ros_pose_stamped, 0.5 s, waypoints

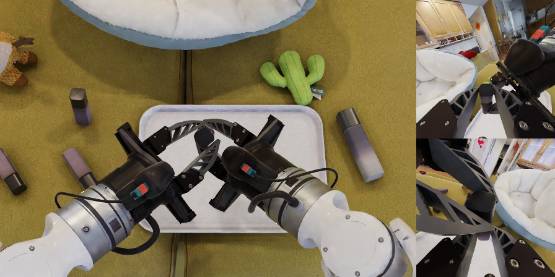R 497 -101 119, 72 60 -34, 69 -60 41, 24. L 467 -93 176, 65 -74 -18, -74 -54 -41, 27. Camera 117 -82 895, 44 -2 -90, -5 -100 0
right_pose: {position: {x: 0.4972, y: -0.1015, z: 0.1189}, orientation: {x: -0.688, y: -0.443, z: -0.570, w: 0.072}}
right_gripper: {position: 0.0239}
left_pose: {position: {x: 0.4672, y: -0.0929, z: 0.1764}, orientation: {x: 0.615, y: -0.461, z: 0.625, w: 0.134}}
left_gripper: {position: 0.0266}

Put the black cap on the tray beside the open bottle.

right_pose: {position: {x: 0.4977, y: -0.1014, z: 0.1202}, orientation: {x: -0.687, y: -0.443, z: -0.572, w: 0.071}}
right_gripper: {position: 0.0107}
left_pose: {position: {x: 0.4570, y: -0.0928, z: 0.1907}, orientation: {x: 0.614, y: -0.462, z: 0.625, w: 0.136}}
left_gripper: {position: 0.0108}
